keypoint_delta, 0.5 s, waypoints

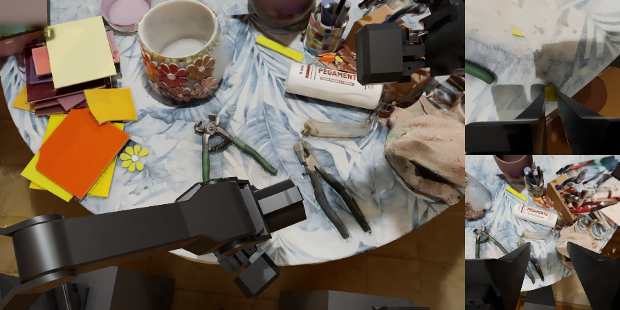R 229 412 270, 0 92 39, 100 -3 6, 50. L -12 658 75, -1 100 -1, 65 0 -76, 12. Camera 678, 0 94 34, 100 0 0

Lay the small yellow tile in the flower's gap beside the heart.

R500500500496500500505500500 L487461513504501515497500489
